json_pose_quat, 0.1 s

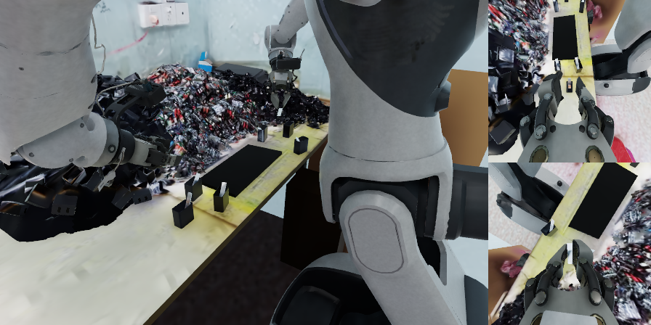R 279 -197 136, -33 58 -75, 87 50 0, 9. L 287 287 179, -3 -83 -55, -100 4 0, 23. Camera -111 654 472, 45 -73 -51, -85 -53 0
{"right": {"position": [0.279, -0.197, 0.136], "rotation": [0.308, -0.467, -0.809, -0.179], "gripper": 0.009}, "left": {"position": [0.287, 0.287, 0.179], "rotation": [0.343, 0.610, -0.635, 0.328], "gripper": 0.023}}

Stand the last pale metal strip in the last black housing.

{"right": {"position": [0.279, -0.217, 0.135], "rotation": [0.332, -0.513, -0.759, -0.225], "gripper": 0.000}, "left": {"gripper": 0.024}}
